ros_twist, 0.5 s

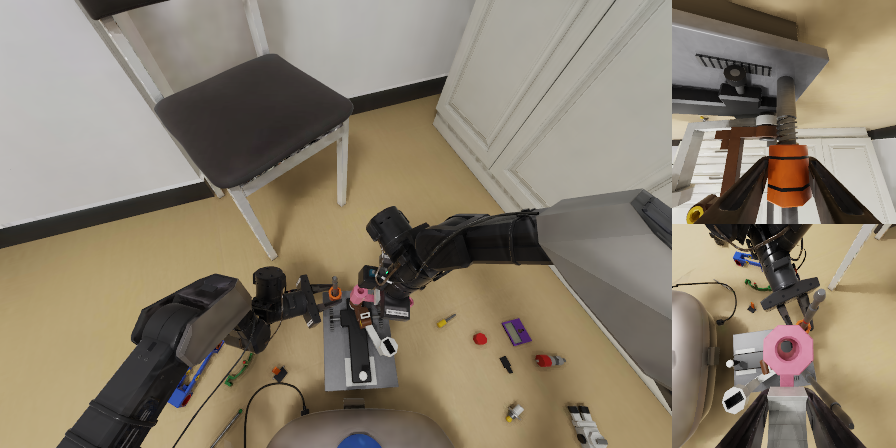R 366 -50 292, -3 21 -98, 100 -8 -5, 30. L 406 43 168, 30 -88 -37, 95 32 1, 33. Camera 230 40 823, 51 0 -86, -1 -100 0

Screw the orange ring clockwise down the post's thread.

right_twist: {linear: {x: 0.000, y: 0.000, z: 0.000}, angular: {x: 0.00, y: 0.00, z: 0.00}}
right_gripper: {position: 0.014}
left_twist: {linear: {x: -0.007, y: 0.002, z: -0.010}, angular: {x: 0.01, y: 0.03, z: -0.53}}
left_gripper: {position: 0.021}
